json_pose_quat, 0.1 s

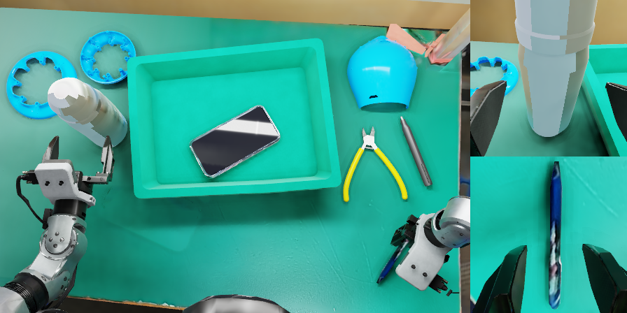R 167 -264 38, -26 17 -95, 55 84 0, 42. L 313 295 143, 98 3 -22, 3 -100 0, 81. Camera 156 2 865, 20 5 -98, 5 -100 -4
{"right": {"position": [0.167, -0.264, 0.038], "rotation": [0.153, -0.284, -0.946, -0.044], "gripper": 0.042}, "left": {"position": [0.313, 0.295, 0.143], "rotation": [0.010, -0.780, -0.012, -0.626], "gripper": 0.081}}

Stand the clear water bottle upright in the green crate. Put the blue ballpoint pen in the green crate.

{"right": {"position": [0.167, -0.263, 0.031], "rotation": [0.153, -0.284, -0.946, -0.045]}, "left": {"position": [0.326, 0.297, 0.142], "rotation": [0.008, -0.778, -0.014, -0.628], "gripper": 0.082}}
